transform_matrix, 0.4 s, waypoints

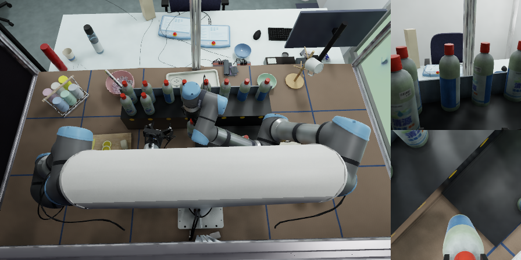R 386 28 342, 0 1 -100, -72 -69 0, 39. L 390 192 325, 92 -20 -34, -22 -98 0, 87. Camera -149 16 1496, 39 0 -92, -3 -100 -1
right matrix: 0.691 -0.723 -0.003 0.386 -0.723 -0.691 0.006 0.028 -0.006 -0.002 -1.000 0.342; gripper: 0.039
left matrix: 0.334 -0.218 0.917 0.390 -0.076 -0.976 -0.204 0.192 0.939 -0.002 -0.343 0.325; gripper: 0.087

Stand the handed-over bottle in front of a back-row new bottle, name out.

right matrix: 0.876 -0.483 -0.002 0.413 -0.483 -0.876 0.006 0.125 -0.005 -0.004 -1.000 0.381; gripper: 0.000
left matrix: 0.321 -0.350 0.880 0.385 -0.119 -0.937 -0.329 0.135 0.940 0.001 -0.342 0.325; gripper: 0.088
